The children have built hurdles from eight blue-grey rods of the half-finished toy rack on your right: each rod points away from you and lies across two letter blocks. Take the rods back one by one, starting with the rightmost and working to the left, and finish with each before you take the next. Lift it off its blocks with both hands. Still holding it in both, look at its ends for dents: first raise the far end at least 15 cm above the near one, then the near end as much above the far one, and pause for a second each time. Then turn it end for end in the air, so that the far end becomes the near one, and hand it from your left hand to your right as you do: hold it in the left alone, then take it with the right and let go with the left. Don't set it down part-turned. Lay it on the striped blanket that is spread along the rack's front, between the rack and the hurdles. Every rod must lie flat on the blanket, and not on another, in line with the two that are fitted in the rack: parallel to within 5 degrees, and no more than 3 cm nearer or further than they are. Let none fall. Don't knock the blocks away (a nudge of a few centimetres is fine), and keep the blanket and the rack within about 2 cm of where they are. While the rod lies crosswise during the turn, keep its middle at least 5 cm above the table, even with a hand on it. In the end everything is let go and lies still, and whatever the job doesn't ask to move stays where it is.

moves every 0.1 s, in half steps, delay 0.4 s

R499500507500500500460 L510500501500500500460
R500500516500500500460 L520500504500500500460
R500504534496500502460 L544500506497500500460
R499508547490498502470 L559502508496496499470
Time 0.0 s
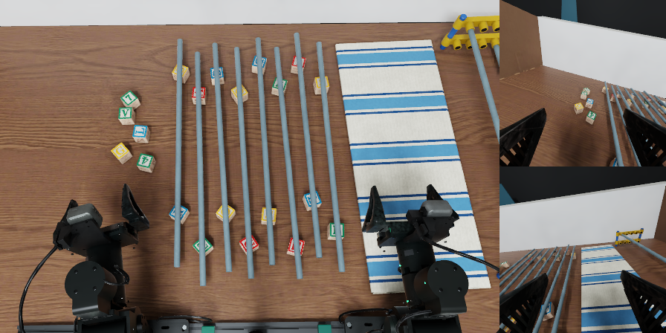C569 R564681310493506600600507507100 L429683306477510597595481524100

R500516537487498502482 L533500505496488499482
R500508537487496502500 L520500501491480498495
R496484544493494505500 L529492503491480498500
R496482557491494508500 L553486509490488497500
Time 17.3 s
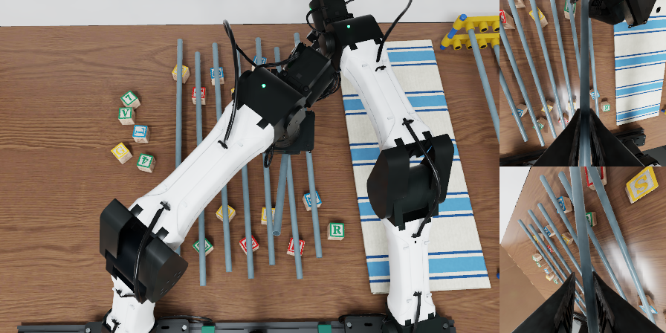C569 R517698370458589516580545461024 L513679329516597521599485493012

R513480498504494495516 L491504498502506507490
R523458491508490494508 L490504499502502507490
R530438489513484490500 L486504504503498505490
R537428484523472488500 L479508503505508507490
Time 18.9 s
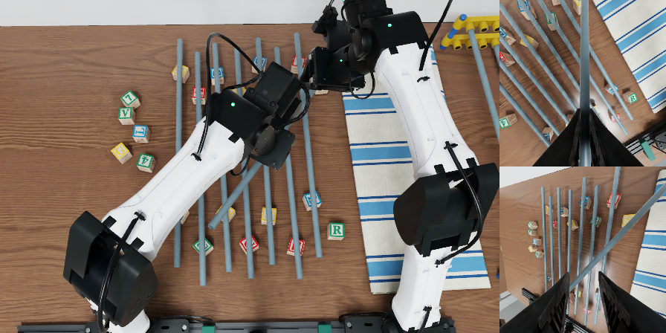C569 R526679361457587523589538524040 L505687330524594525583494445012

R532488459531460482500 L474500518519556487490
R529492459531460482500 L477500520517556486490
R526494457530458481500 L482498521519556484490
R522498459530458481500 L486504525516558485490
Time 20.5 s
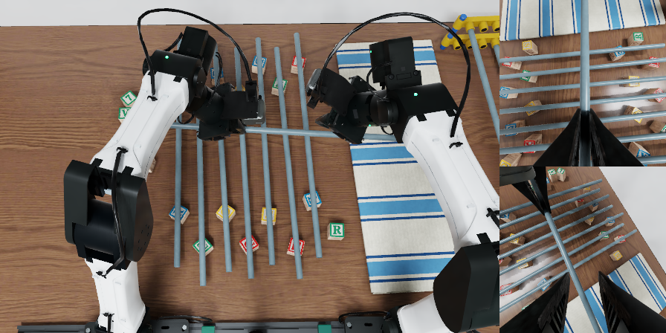C569 R530682346450579536535480592040 L493695344554584498491503400012

R488534487501496493500 L498494514502500491490
R495538485495500493500 L498494511499498492490
R499538489495502493500 L497494510497496492490
R502542491494504492500 L497496510498496493490
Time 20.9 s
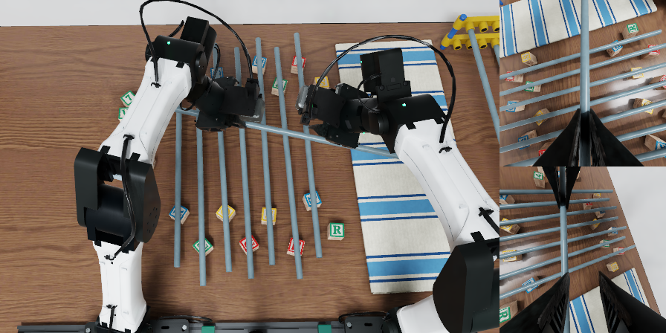C569 R525685346448577537520469593040 L494695347555583495479508403012

R502544491492504494500 L498500506498496496490
R502546491491504492500
R502546491491506492500
R505540491491506492500
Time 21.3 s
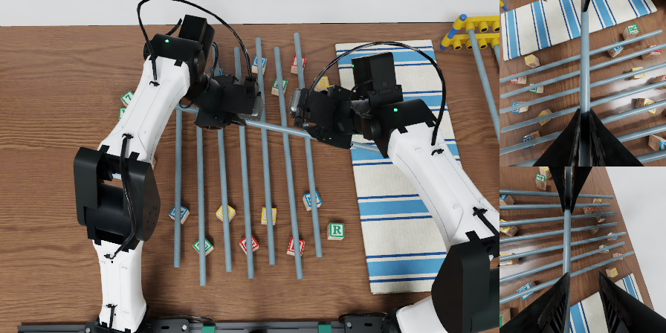C569 R523686346447576538518467593040 L493694348557582495480509403012

R509536489491506492500
R513532488492508491500
R513532488492508491500
R513532488492508491500
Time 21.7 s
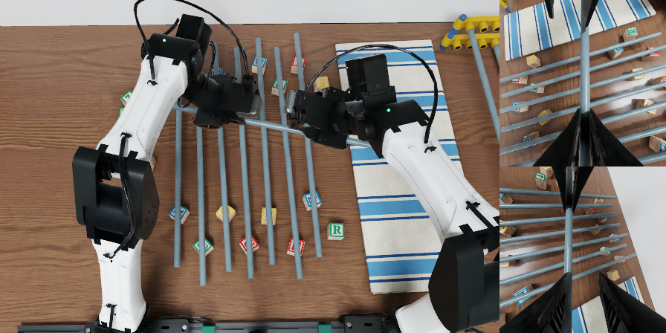C569 R521689347446576537517467593040 L493694348558581495480509402012

R515532489492506491500
R515528492494506492500
R512518495495506493500 L501496498
R510510498498504496500 L503498497
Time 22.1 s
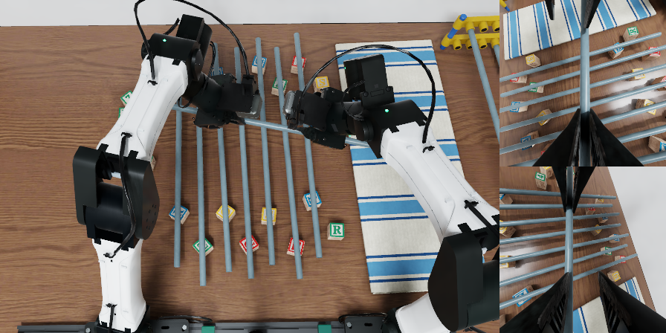C569 R521689347446576537517467593040 L493695348558582495480508402012

hold
hold
R497496497
R497496497
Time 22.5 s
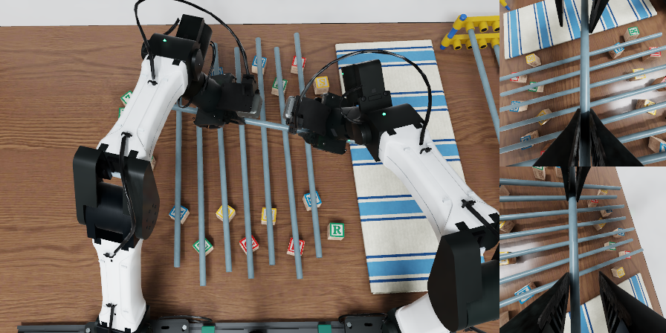C569 R523693346451579536519469593040 L493695348558581495481508402012

R498496499
R497494500
R497494500
R497494500
R497494500
R497496500
R497496500
R497496500
R499496502
hold
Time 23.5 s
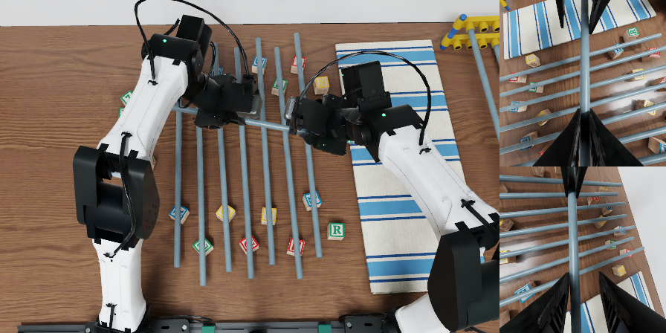C569 R523693345451579536519469593040 L493695348558581495481508402012

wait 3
R498504490
R495514478
R497514476
R496502483
R497490495
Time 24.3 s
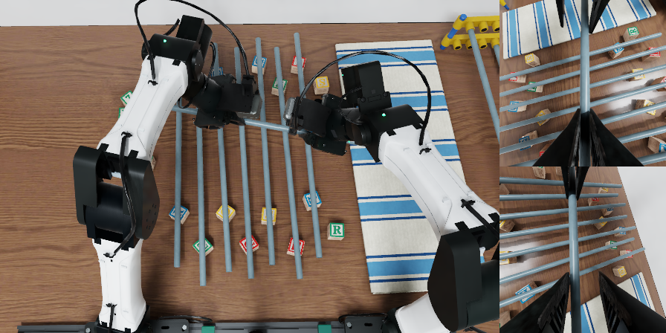C569 R523693346450579536519469593040 L493695348558581495481507402012

R498490496
R498490496503500500460
R498492496503500500460
R500494497501500498485
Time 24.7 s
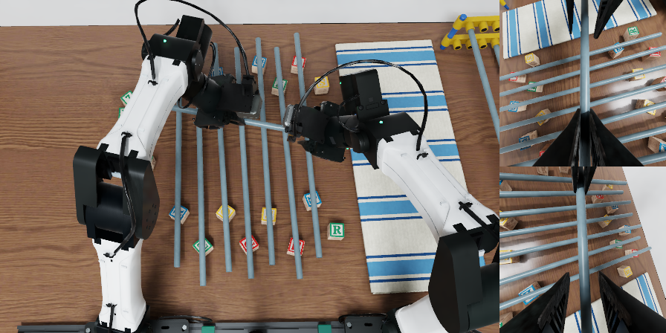C569 R522696343450579535519471594040 L493695348558581495481508402012

R500494497501500498489
R500494497500500500489
R500496497500500500489
hold
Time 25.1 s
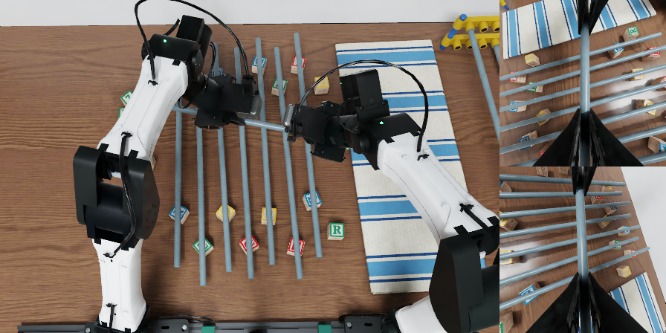C569 R522696343450579535519470593012 L493695348558581495481508402012

hold
L499502502500500500514
L499502502500500500513
L500502500500500500510
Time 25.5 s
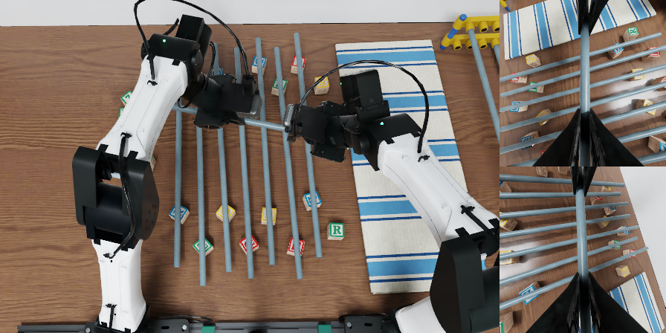C569 R522695343450579536519469593012 L493694348558581495480508402012

hold
hold
hold
L494492500499500502516
L487482500499500502516
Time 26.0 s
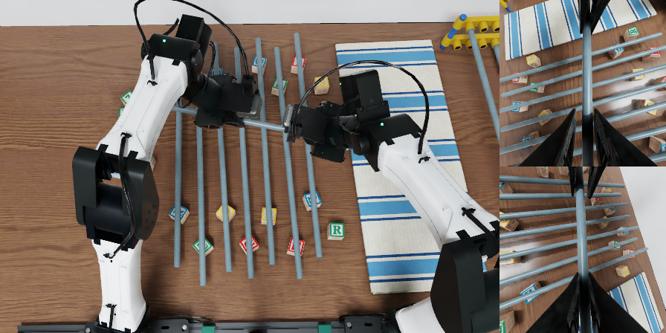C569 R522695342450579536518469593012 L493695348558581495480509402023

R503502503 L480458502500492500508
R506502502 L474436509504486498500
R526502501499510502490 L476422506504472495500
R545502499497518503490 L483412504505460494500
R569502499496528505490 L497424492500450494500
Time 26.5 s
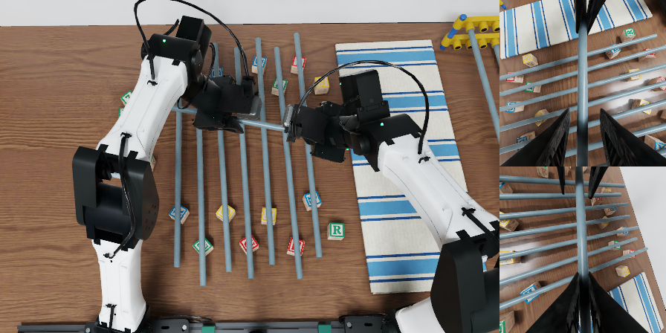C569 R522695342450579536518469593012 L493694347558581493481505402039

R581494504498536506490 L505448478491446495500
R585490505499538507490 L518474473484444494500
R590492503498540506490 L526488470483446496500
R570494504499530504490 L525494474481460497500
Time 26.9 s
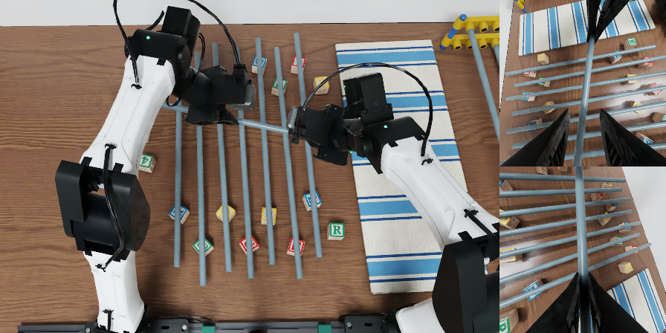C569 R527696341452580537525472593012 L490682347560580506496510401039

R570496504497532503490 L526500475483460499500
R578498501497534503490 L530504481489458498500
R575498501499532502490 L529506478489462498500
R581498501499534502490 L532506478489460498500
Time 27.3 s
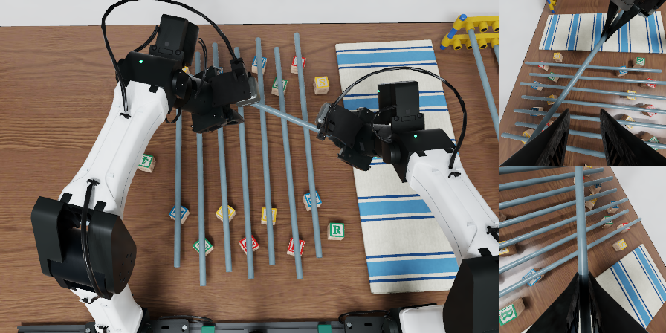C569 R540695341457579544543475587012 L493678343560578518521506403039

R587500500497538503490 L533510480490458499500
R581500501496536502490 L530514481490462499500
R584500501496536502490 L531518482490460499500
R588500499496538502490 L531522485490456499500
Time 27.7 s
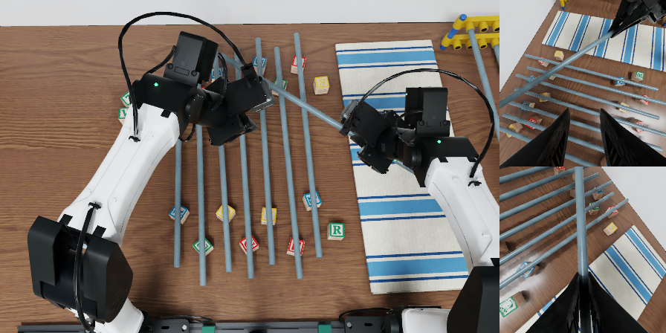C569 R551695341462579549556478580012 L498678341557577527538503408039

R585500496496536502490 L529522485492460501500
R585506493494536500490 L527524487493458499492
R587512493494538500490 L528526489493456499492
R583514492494536500490 L525524490493458499495
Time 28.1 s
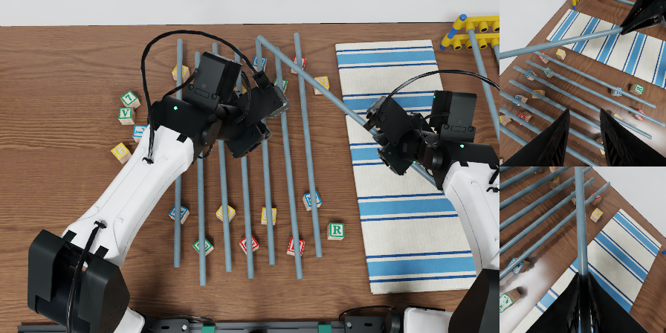C569 R563695341469578554571481568012 L505681337553578534553500415039

R585522493493536502490 L525528492494458500500
R589528497493538502490 L527532496496454499500
R584532498494536500490 L525534495496458499500
R583548495490536502490 L522544495494456500500
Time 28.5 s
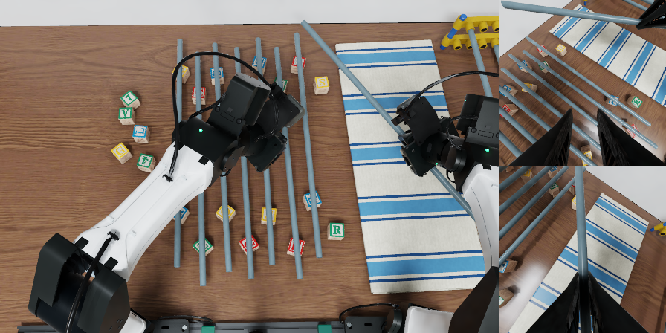C569 R576695340477579557582485555012 L512685334548578539567496426032

R586558492489536504490 L523554498493452502500
R580556492487532502490 L521558500492456503500
R579562491487532502490 L520568501490454505500
R577564493490534502490 L519568503492452503500
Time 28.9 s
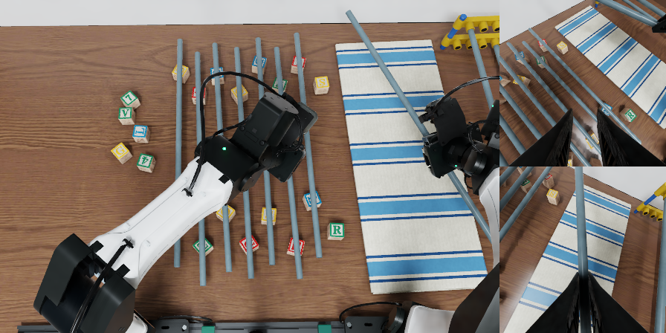C569 R588697340485579560591486540012 L517687331544577547579493439031

R569560490490530502490 L516558506495458503500
R567568486487530502490 L518556507496454502500
R564570489490528502490 L519552511499452502500
R556562490490524502490 L521542513500460500500
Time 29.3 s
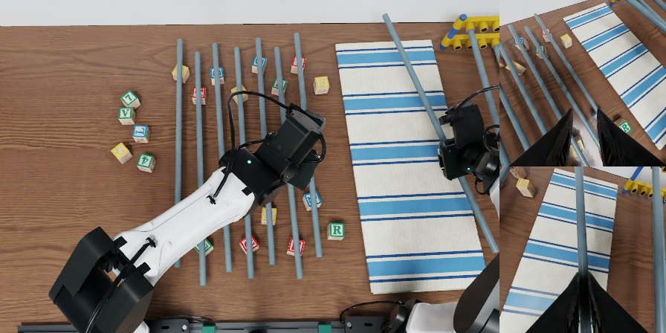C569 R599703340493580560596489525012 L522694330534579551589490455031

R541566485489520501490 L521534515503458497500
R533562489493516499490 L520528520505458497500
R529562488492514501490 L521528518504460498500
R521552484490510499490 L514524515503472500500
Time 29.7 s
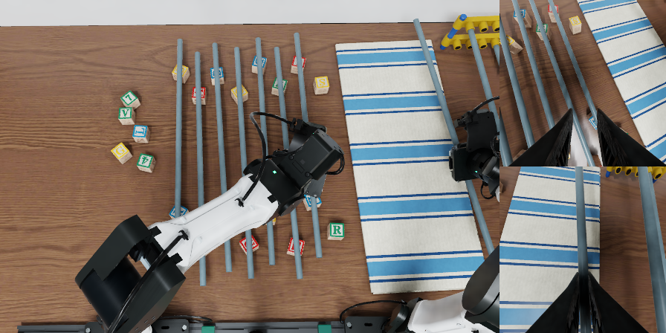C569 R608711340498581558599492513012 L525704328523582553596490473031

R519544487493508499490 L511520515503474500500
R516540490494506498490 L511516515504476501500
R515544489493506499490 L512520513503478503500
R512544486493506499490 L511522509503480503500
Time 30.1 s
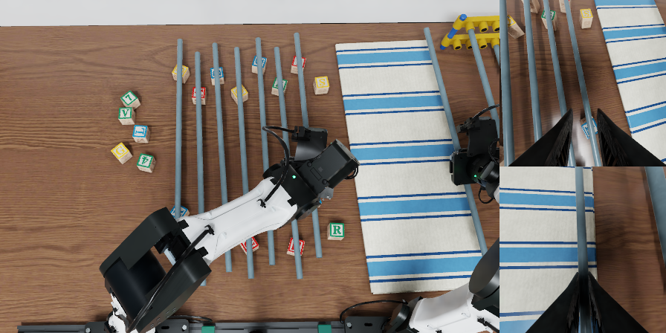C569 R610718339500582558599493509012 L527708328516582555599488490031

R513538488493506499490 L509516511505482504500
R513536488493506499490 L509516511505486504500
R515538489493506499490 L511516512505490504500
R515538489493506499490 L509518511505492504500
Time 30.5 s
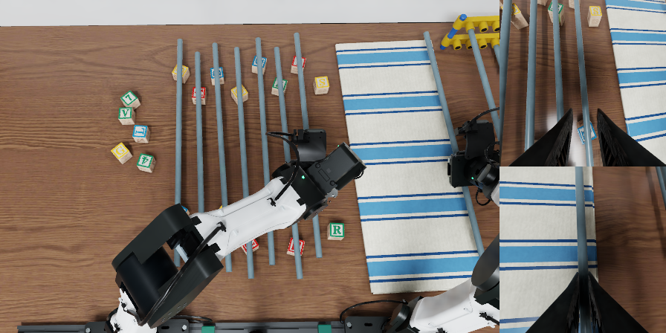C569 R610721340501581558599493509012 L528710329512582556599486499031

R513534488493506499490 L509514511505494504500
R513528488494506498490 L511510509506496505500
R513524488494506498490 L511508509506496505500
R513522488494506498490 L511508509506498505500
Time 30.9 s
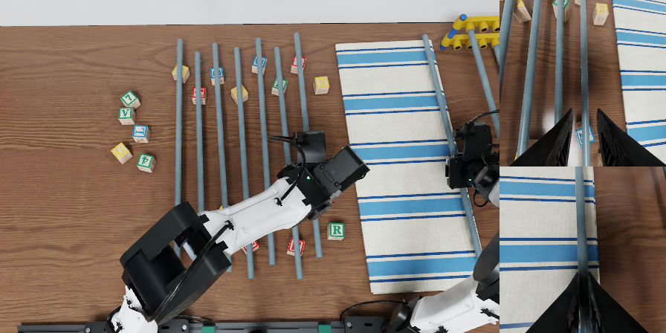C569 R610723340501582558599493509012 L528712329509582556599486505031

R513522488494506498490 L509508511506498505500
R515522489494506498490 L509506511506498505500
R512518489494504498490 L506506508505498504500
R508512494 L503502505
